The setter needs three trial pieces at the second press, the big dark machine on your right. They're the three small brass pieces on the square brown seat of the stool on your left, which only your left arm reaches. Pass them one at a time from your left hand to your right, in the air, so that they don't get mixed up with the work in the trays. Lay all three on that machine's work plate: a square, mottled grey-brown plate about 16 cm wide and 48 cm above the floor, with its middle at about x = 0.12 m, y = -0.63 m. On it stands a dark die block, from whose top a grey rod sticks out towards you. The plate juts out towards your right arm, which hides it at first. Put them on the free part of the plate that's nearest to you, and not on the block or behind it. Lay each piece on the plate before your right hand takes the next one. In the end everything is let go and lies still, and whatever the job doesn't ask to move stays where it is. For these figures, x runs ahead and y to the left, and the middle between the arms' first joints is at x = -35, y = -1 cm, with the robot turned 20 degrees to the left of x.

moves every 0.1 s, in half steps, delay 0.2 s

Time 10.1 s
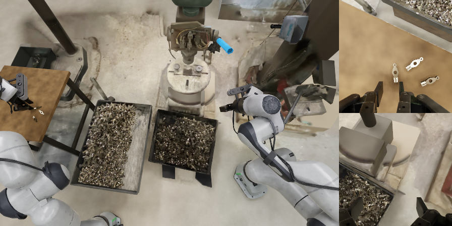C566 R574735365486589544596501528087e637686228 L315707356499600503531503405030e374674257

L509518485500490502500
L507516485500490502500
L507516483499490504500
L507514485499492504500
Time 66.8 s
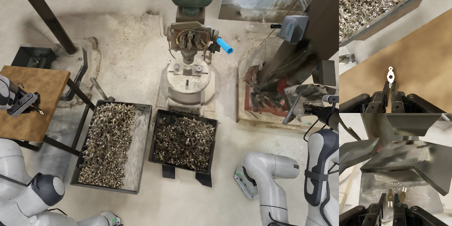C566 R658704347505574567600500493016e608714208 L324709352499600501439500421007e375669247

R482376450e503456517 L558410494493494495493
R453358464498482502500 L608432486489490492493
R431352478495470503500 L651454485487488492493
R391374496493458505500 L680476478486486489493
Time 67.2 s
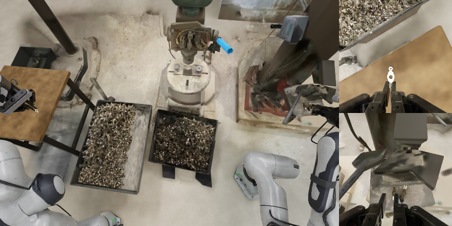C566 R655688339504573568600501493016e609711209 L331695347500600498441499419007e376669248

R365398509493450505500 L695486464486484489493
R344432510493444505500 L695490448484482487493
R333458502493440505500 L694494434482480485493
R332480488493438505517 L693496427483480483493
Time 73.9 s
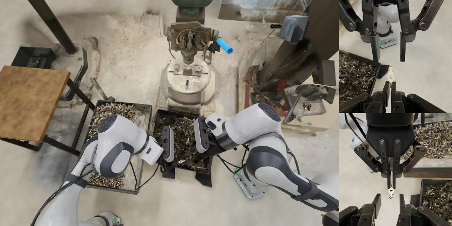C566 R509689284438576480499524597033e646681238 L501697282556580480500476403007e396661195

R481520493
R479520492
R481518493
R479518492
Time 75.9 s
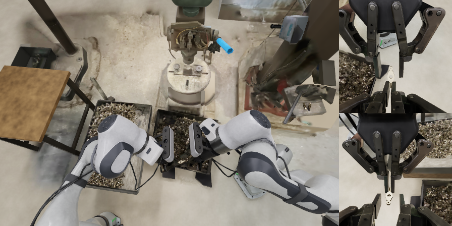C566 R505695282438576481500524597033e645681237 L500698281556580480500476403007e396661195

R493500503
R493500503
R495498503
R495498503
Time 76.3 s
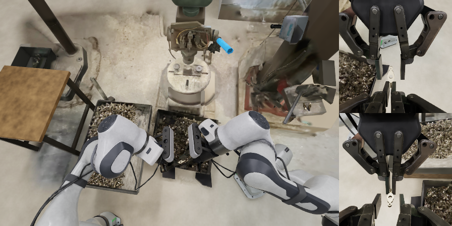C566 R504696282438576481500524597033e645681237 L500698281556580480500476403007e396661195

R498496502
R498496502
R498496502
R498496502
R498496502
R498496502
R498496502
R498496502
R498496502500500500466
R498496500500500500466
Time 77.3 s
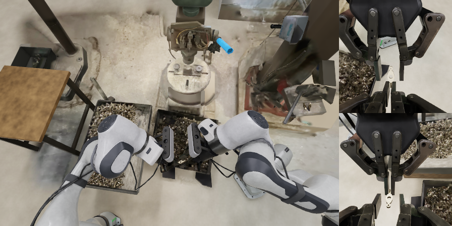C566 R504696282438576481500524597033e645681237 L500698281556580480500476403007e396661195

R498496500500500500466
R500496500500500498482
R502498502500500498490
R502498502500500498490
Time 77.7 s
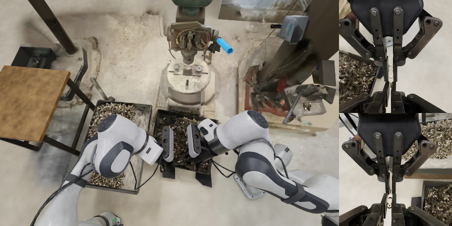C566 R504696282438576481499524597010e644681237 L500697282556580480500476403007e396661195

R502498502500500498490
hold
hold
hold
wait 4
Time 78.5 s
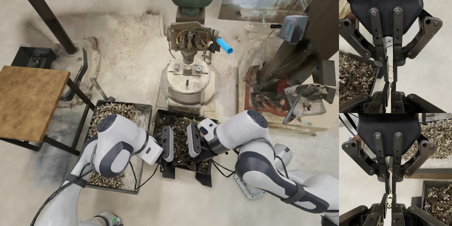C566 R504695282438576480499525597010e644681237 L500697282556580480500476403007e396661195

hold
L500502498500500500518
L500502498500500500518
L500502498500500500518
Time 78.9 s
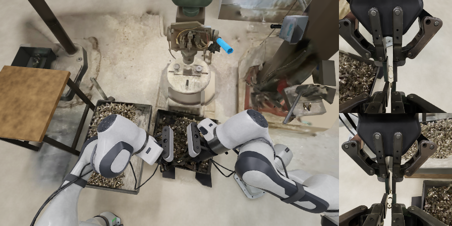C566 R504695282438576480499525597010e644680237 L500697282556580480500476403007e396661195

L500500500500500500507
R502504498
R502504498 L497498504
R502504498 L497498504
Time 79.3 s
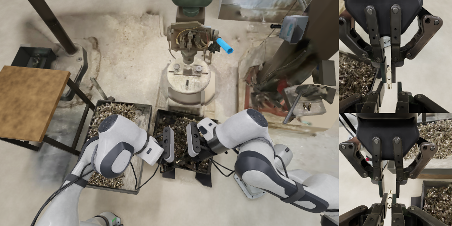C566 R503695282439577481499524597010e644680238 L501698281556580479499475403024e396661196

R502504498 L497498504
R502504498 L498498502
R502504498 L498498502
R502504498 L498498502
R518496501 L485492506
R532486505 L470484507
R563470525500508500490 L441470510
R589456537502512502490 L416458514
R619446563504524503490 L402452514504498501540
R640444581506532503490 L396452513504498503540
R650450595508542503490 L403458510506498503540
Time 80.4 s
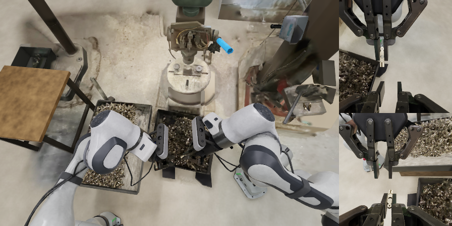C566 R512691290438577484504523597010e646682237 L493693284557579477498473404025e395660196

R653456601510548504490 L412466507505498505540
R654466599510552502490 L424474505507498505539
R654472597510554502490 L434478505505498505527
R655478591510556500490e486566437 L443484502505498505515
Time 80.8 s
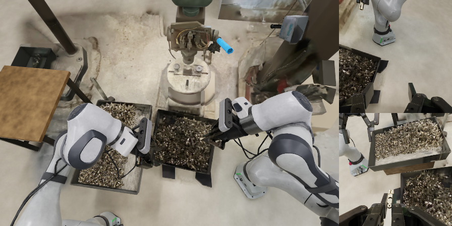C566 R533682307436577501525519595010e648689231 L481686285558579477498473404072e393661195

R656478585510556500490e479562442 L449486501505498505500
R660478576510558500490 L455492501505498507500
R661476570510558500490 L461494502505498507500
R666476563511558498490 L467496501505498507500
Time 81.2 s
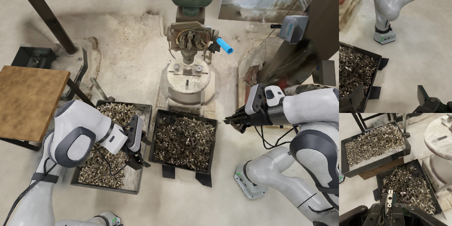C566 R557678324440577524551514585010e646695224 L475683286558579478499474404088e393661195

R667476555509558497490 L472498499505498505500
R670476547509558497490 L476500498505498505500
R671478541509556495490 L478504498505498505500
R673482531507554495490e456522474 L480504497505498505500
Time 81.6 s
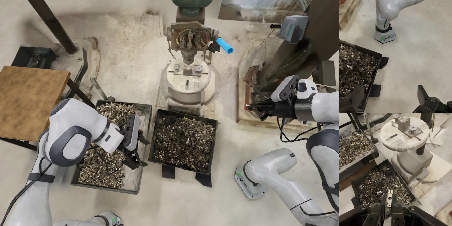C566 R582674336452576544575508566010e639699218 L473682287558579478499474404088e392661195

R675484524507552495490e459516479 L480504497505498505500
R676490514505548497490 L480504497505498505500
R677494508505546497490 L480504497505498505500
R671504499505542497490 L483504495503498505500
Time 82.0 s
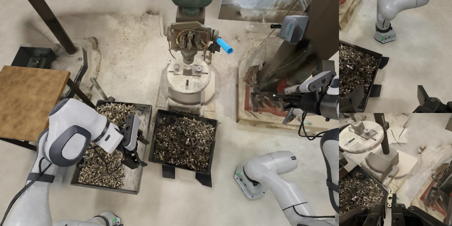C566 R610671343470575559590503543010e633701216 L473682287557579478499474403088e392661194

R665512494505536497490 L489504496
R646528488505524497490 L494506497
R632540486504512499490 L498508500
R602562487 L498508500
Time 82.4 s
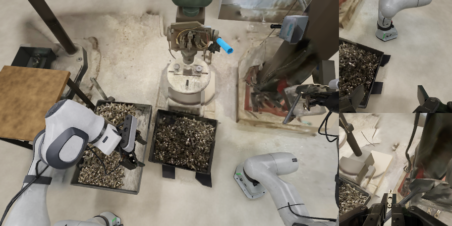C566 R638672343485575564597501522010e629702214 L471681286556580480500476403088e392661193

R575578490 L498508500
R539590497506496499490 L500508500
R510596502507496497490 L500508500
R489592504507496497490 L500508500
